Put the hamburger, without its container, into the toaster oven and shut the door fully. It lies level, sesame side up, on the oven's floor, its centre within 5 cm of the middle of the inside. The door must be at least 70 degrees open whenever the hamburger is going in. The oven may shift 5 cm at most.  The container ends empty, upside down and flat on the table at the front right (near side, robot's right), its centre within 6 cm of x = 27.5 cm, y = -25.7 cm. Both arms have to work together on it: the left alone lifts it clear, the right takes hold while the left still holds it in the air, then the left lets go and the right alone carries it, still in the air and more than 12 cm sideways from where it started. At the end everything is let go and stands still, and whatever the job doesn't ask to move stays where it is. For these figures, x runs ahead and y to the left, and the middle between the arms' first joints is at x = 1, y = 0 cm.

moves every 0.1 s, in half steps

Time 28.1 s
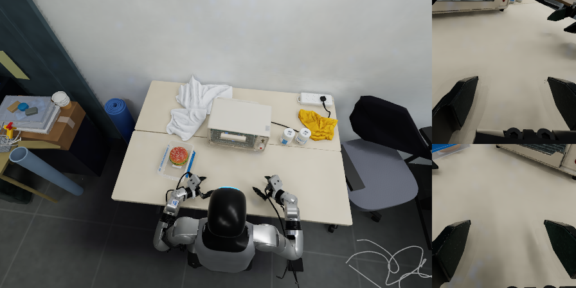C562 R557772347436543564575512566082e581752272 L500775344583533544553474419082e451761280

R491484513513502487500 L500474500502498498500
R480470526526504474500 L500448500504494498500
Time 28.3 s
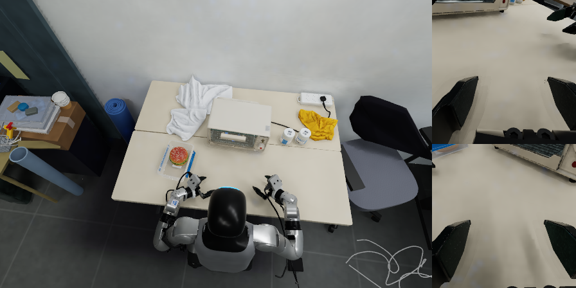C562 R556770348439542567576506565082e581752272 L500773344583532545554474420082e451761280

R464448541542506456500 L492412503506488497500
R456434550551508445500 L486394505506484499500
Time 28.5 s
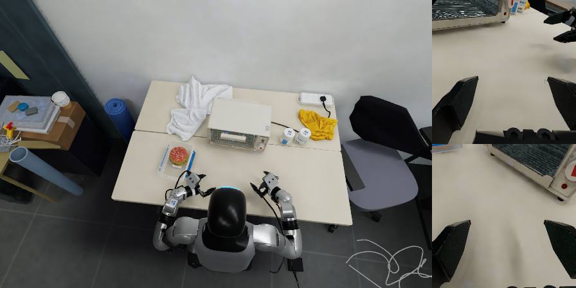C562 R553766352446541574576487563082e581753274 L499765345581530549557475422082e451760281

R451426555557510441500 L454412520503472506500
R451428555559510439500 L420442531499462514500
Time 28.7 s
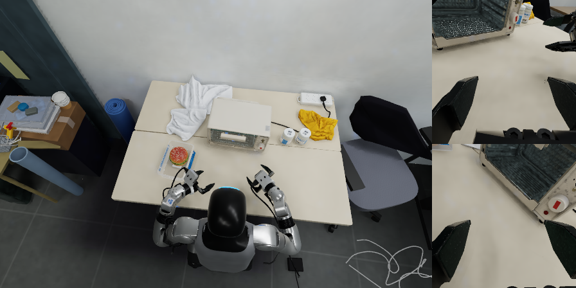C562 R549758357455536582573463557082e581753278 L496757347577531556564477426082e450760284

R453430554559512437500 L393482542496456520500
R454432552557512437500 L386500546494454523500
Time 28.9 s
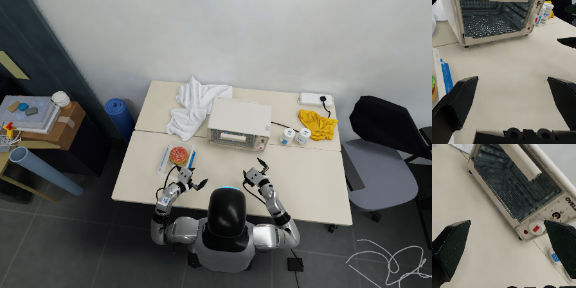C562 R545753361462530587568445548082e581753283 L489755350569535563571480433082e449759285

R458440550555512437500 L382514551494454523500
R460450550551514437500 L380520551492454523500
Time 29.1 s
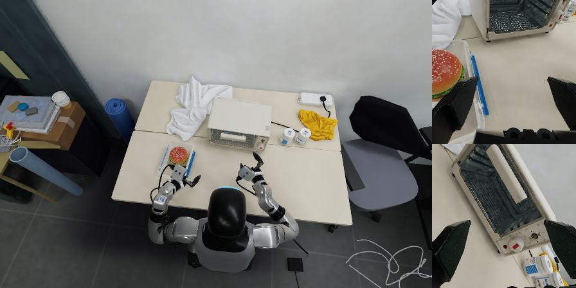C562 R540747366469520593557426535082e580751291 L480756353558540570580483443082e447757286

R464472549544514436500 L376520553494452525500
R468490547538516436500 L374520555494450527500
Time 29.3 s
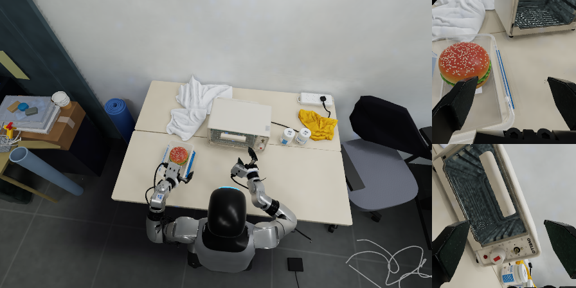C562 R536743372477511597538410519082e577749300 L468759359543547578590489457082e445755287

R472516545530516437500 L395516544496460522500
R472526543525518438500 L419512533496470518500
